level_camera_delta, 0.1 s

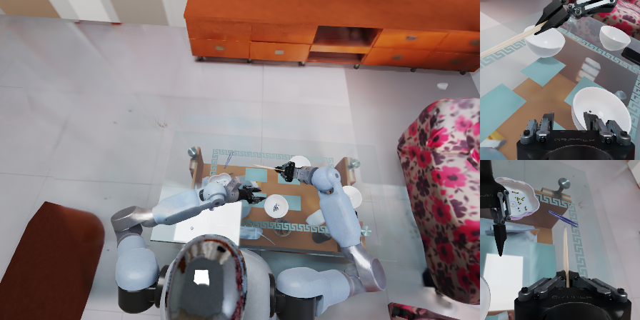R 194 1065 457, -52 73 45, 17 -43 89, 5. L 134 1139 349, 74 64 20, 44 -25 -86, 46. Camera 1226, 2 90 43, 100 -2 0

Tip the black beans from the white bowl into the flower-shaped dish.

R500500500500500500495 L509504496498503501499
